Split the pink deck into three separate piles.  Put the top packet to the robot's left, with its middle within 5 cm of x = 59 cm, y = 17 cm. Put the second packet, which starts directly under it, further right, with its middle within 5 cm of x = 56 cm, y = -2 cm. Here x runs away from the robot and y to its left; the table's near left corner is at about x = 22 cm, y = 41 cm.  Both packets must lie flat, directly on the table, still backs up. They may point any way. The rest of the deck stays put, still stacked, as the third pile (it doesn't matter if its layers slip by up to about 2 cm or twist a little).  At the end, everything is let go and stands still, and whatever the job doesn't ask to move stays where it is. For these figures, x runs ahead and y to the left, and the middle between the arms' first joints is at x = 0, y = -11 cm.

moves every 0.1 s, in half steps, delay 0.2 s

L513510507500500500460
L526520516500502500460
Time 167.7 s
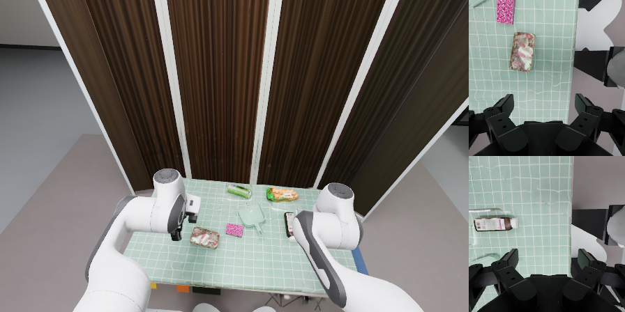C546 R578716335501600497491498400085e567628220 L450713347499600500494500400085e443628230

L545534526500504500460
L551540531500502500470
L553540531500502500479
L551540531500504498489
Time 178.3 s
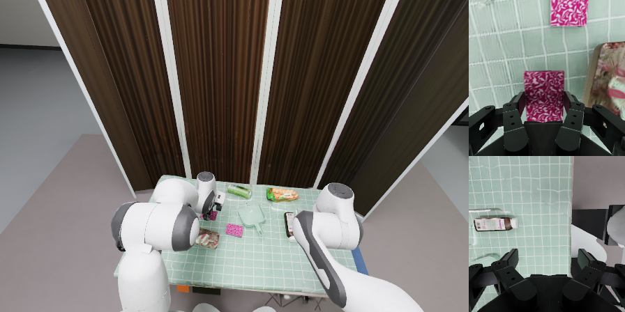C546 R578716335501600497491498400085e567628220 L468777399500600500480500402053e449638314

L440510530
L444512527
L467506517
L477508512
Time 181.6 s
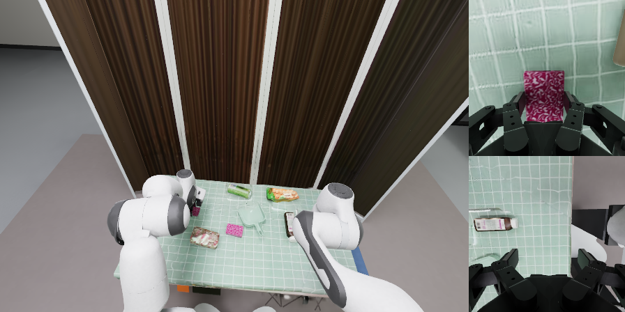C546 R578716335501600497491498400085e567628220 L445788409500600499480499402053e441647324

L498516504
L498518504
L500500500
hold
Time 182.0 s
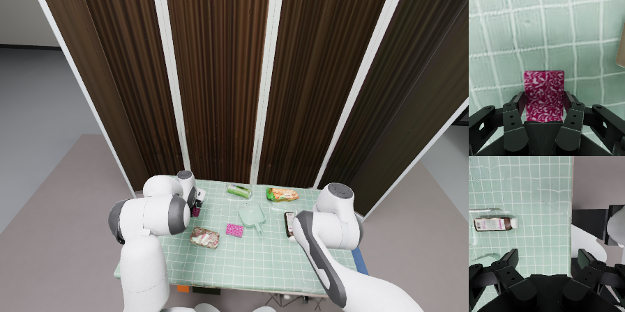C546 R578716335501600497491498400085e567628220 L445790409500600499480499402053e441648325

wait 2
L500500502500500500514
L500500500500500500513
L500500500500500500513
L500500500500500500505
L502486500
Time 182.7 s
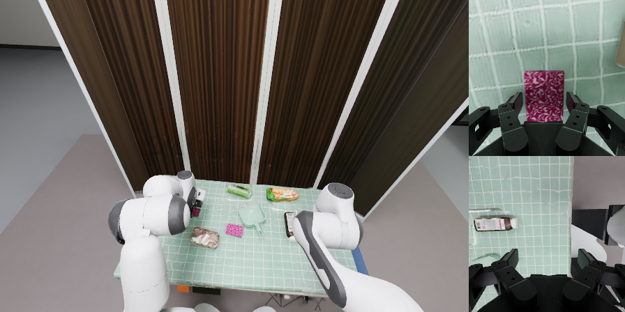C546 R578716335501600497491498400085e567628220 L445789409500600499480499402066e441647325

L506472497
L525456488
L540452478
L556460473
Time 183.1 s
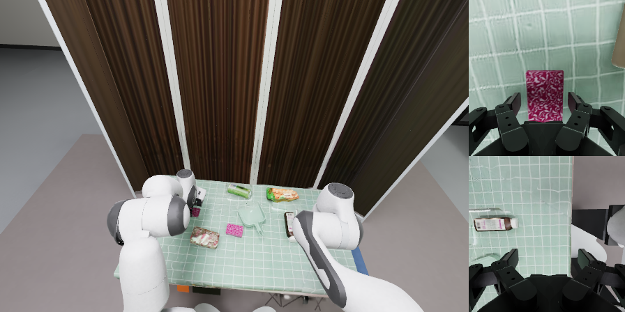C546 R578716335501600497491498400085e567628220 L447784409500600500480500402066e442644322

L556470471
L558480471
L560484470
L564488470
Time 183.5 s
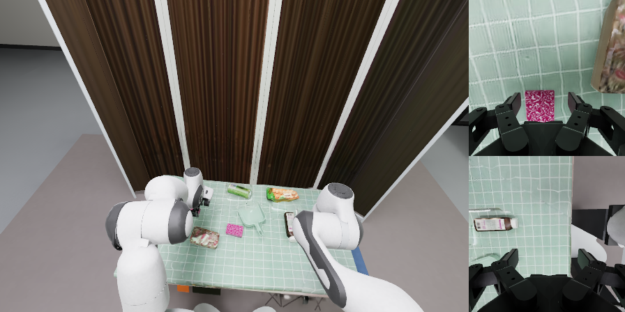C546 R578716335501600497491498400085e567628220 L459777403500600499480500402066e446639316

L564490470
L562494470
L560496472
L562498470
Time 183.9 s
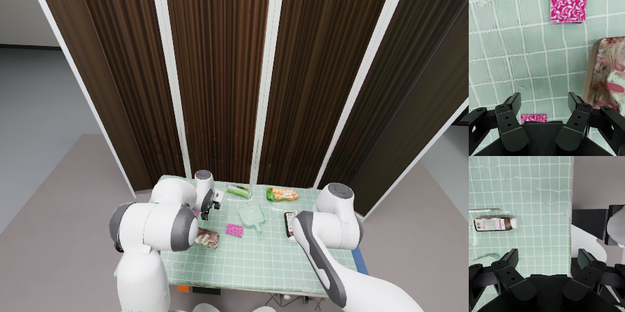C546 R578716335501600497491498400085e567628220 L474775396501600499480499402066e451636312

L562500472
L562502472
L560504472
L562506470
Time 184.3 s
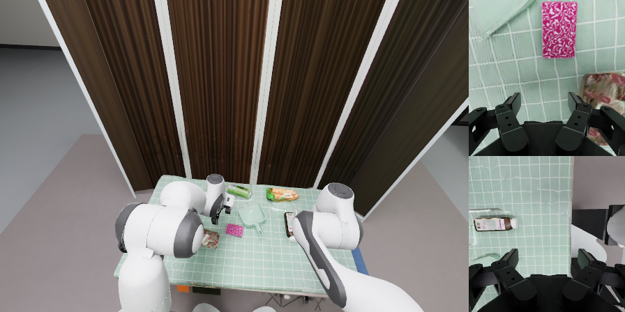C546 R578716335501600497491498400085e567628220 L487775390501600499480499402066e455635309

L558506473
L535504485
L525508490
L525510492
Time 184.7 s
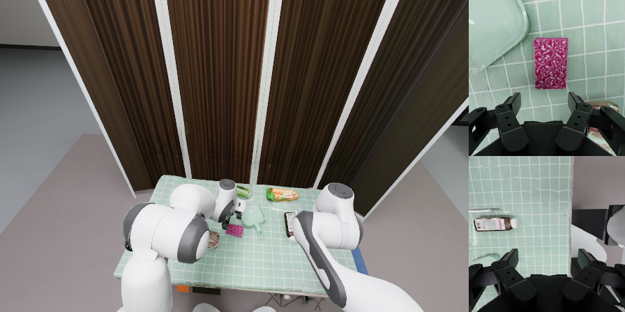C546 R578716335501600497491498400085e567628220 L497776385500600499480499402066e459635309

L533512487
L529508489
L512504497
L510506499
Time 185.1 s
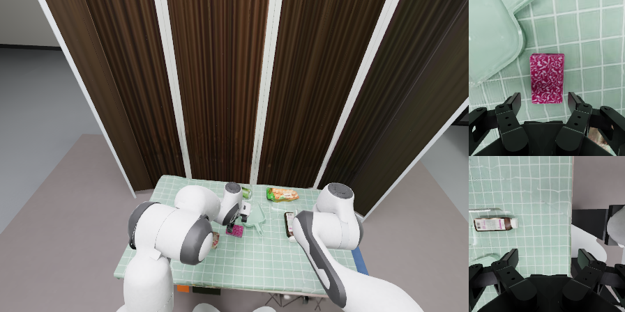C546 R578716335501600497491498400085e567628220 L503778382500600499480499402066e460636309

L512510499
L514512497
L512512497
L510510499
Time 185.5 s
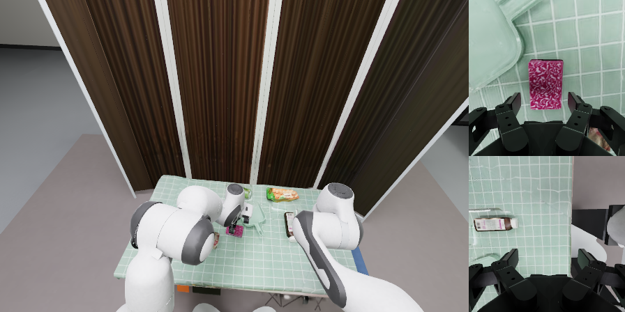C546 R578716335501600497491498400085e567628220 L505779381500600499480499402066e462636309

L510508499
L506506501
L502502502
L500502504
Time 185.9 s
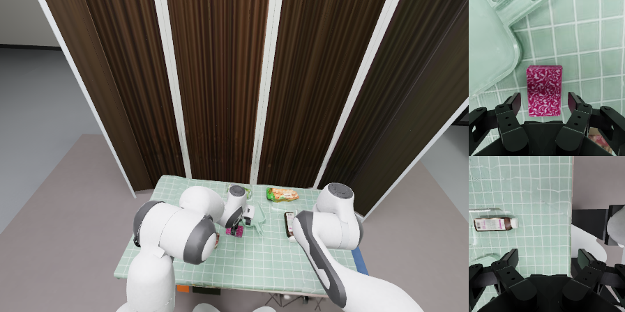C546 R578716335501600497491498400085e567628220 L507780380500600499480499402066e462637310

hold
hold
hold
hold
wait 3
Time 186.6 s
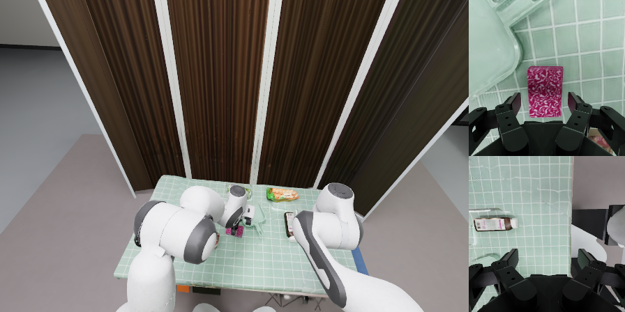C546 R578716335501600497491498400085e567628220 L507780381500600499480499402066e463637310

L498506500500498500476
L498512500500498500476
L498512500500500500479
L500510502500500500488
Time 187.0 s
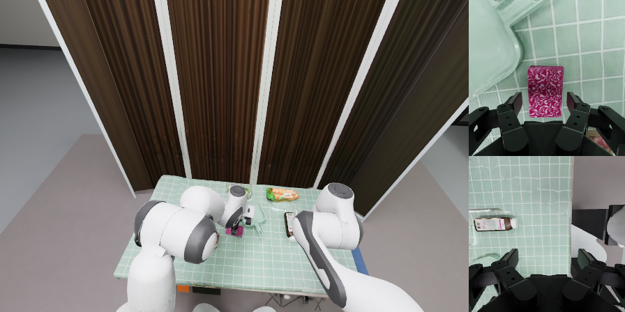C546 R578716335501600497491498400085e567628220 L506781381500600499481499402054e463638311

L498510502
L498510500
L500512500
L500512500
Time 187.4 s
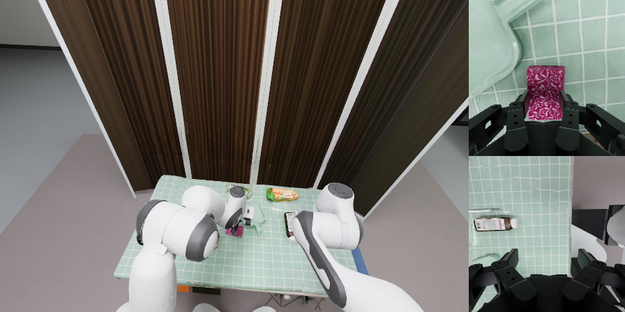C546 R578716335501600497491498400085e567628220 L506784381500600499481499402042e463639312

L500514500
L500514500
L500500500
hold
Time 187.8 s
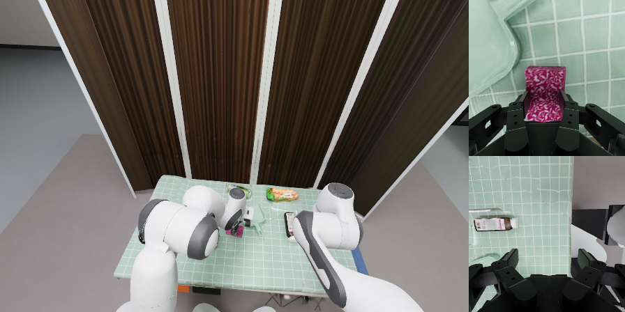C546 R578716335501600497491498400085e567628220 L506785381500600499481499402042e464640313

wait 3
L500502498500500500528
L500504498500500500528
L500506498500500500525
L500504500502500500516
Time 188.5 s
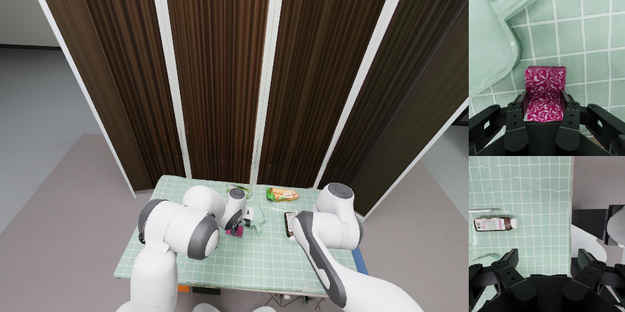C546 R578716335501600497491498400085e567628220 L506786381500600499481499402058e464640313

L500502500502500500508
hold
hold
hold
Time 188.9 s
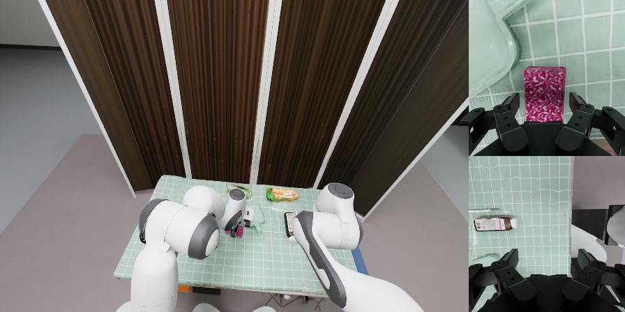C546 R578716335501600497491498400085e567628220 L506786381500600500481500402070e464640314

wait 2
L500500500500500500472
L500500500500500500472
L500500500500500500475
L500500500500500500485
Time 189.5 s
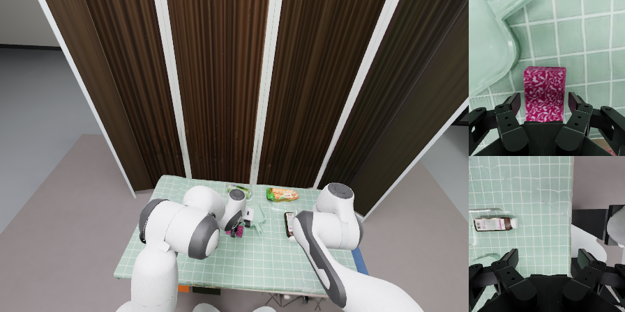C546 R578716335501600497491498400085e567628220 L506786381500600500481500402058e464640314

L500500500500500500489
L500500500500500500489
L500500500500500500489
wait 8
L496490504
L493478509
L478470528
L466470543
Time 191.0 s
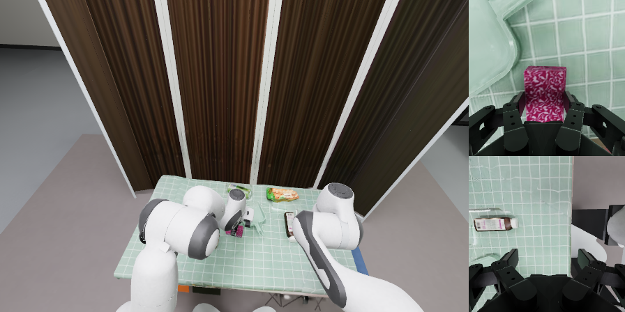C546 R578716335501600497491498400085e567628220 L506785382500600501481501402053e463640314

L457484554
L459496554
L465508553
L468510549
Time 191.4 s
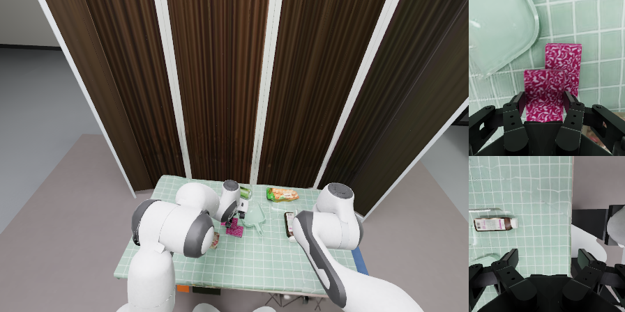C546 R578716335501600497491498400085e567628220 L497781392500600501481501402053e460640314

L477506534
L484508524
L488512519
L486516519
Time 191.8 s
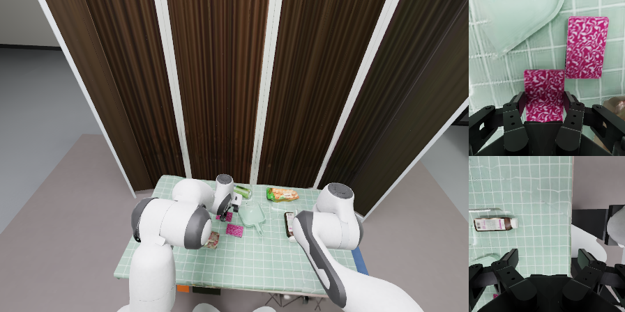C546 R578716335501600497491498400085e567628220 L491783400500600501481501402053e458643319

L488512517
L493506515
L495506513
L495510509
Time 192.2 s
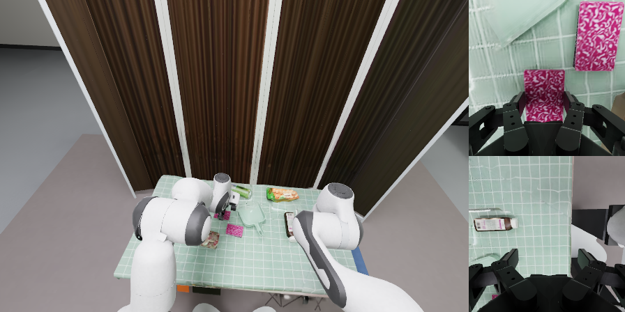C546 R578716335501600497491498400085e567628220 L489785403500600501481501402053e457645322

L496512504
L498512504
L498510504
L498506504
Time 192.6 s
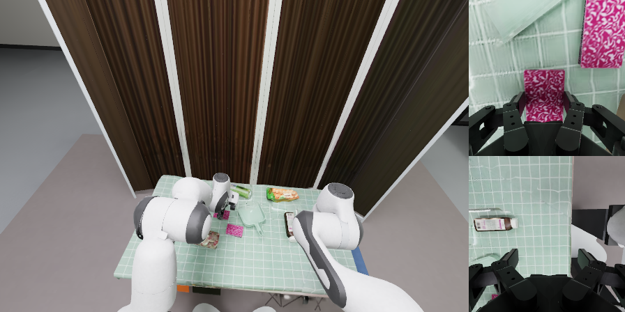C546 R578716335501600497491498400085e567628220 L488787404500600500481500402053e457647323

hold
hold
hold
hold
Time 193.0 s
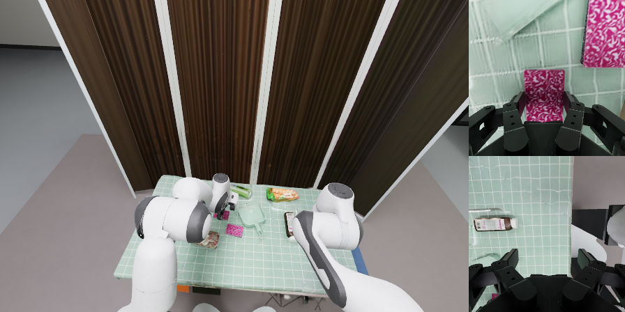C546 R578716335501600497491498400085e567628220 L488788405500600500481500402053e457648324

L502504500
L502512500
L502516500
L500516502
L500500500
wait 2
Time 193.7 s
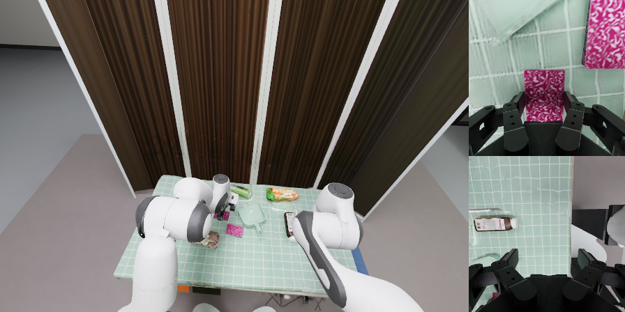C546 R578716335501600497491498400085e567628220 L488790405500600500481500402053e458648325

hold
L500500500500500500519
L500500500500500500519
L500500500500500500519
L500500500500500500510
L500480500
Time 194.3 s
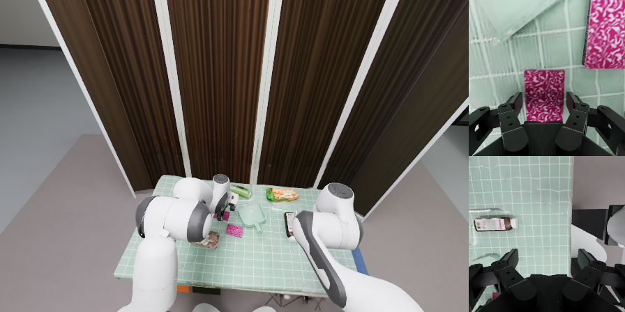C546 R578716335501600497491498400085e567628220 L488790405500600500481500402071e457648324

L500460500
L500436496
L499428494
L500428496
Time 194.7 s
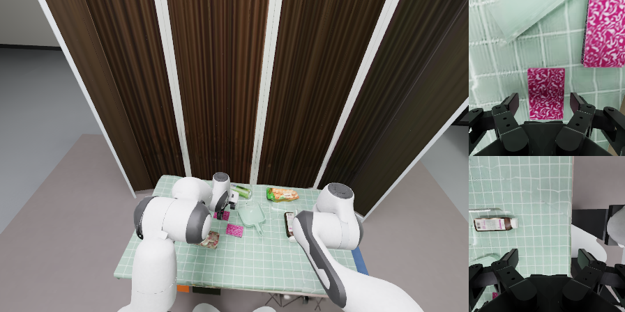C546 R578716335501600497491498400085e567628220 L488782405500600501481501402072e457645321

L500430496
L500430496
L500430496
L500448496
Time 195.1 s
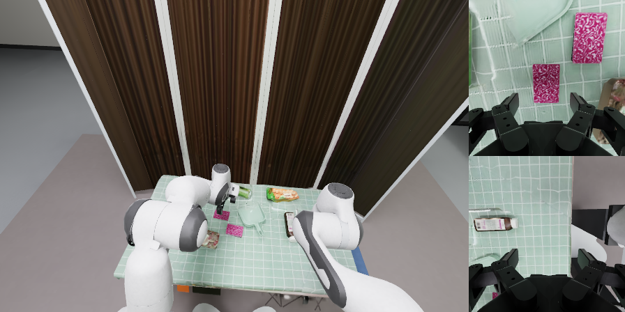C546 R578716335501600497491498400085e567628220 L488768405500600501481501402072e455638314

L500468496
L500490498
hold
hold
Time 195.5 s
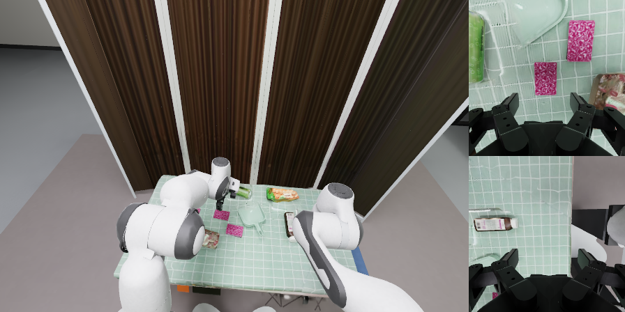C546 R578716335501600497491498400085e567628220 L488760405500600500481500402072e455635309

hold
hold
hold
hold
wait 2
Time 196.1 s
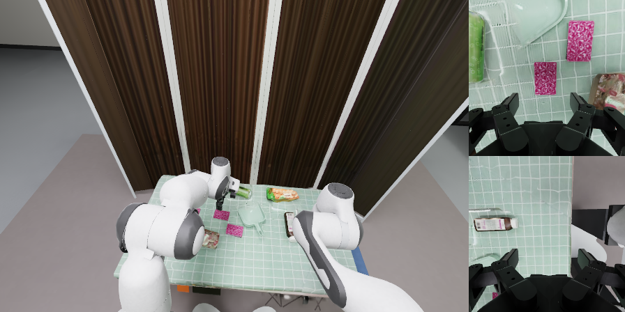C546 R578716335501600497491498400085e567628220 L488760405500600500481500402072e454635309

hold
hold
hold
hold
